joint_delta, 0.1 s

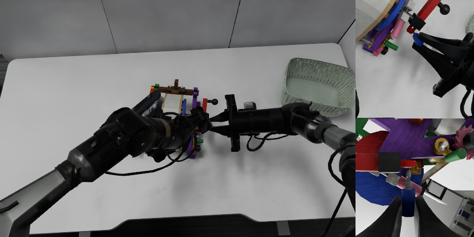R joints 10 107 -53 85 56 15, 334 -65 147, 17 87 -45, -88 -7 -48, 11. L joints -46 90 -75 -5 46 -68, 269 -11 238, 30 -46 -84, 31 -78 54, 99. Camera 14 11 861, 43 0 -90, -4 -100 -2

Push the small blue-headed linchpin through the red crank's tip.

R503499494502504500489 L500500500500500500501
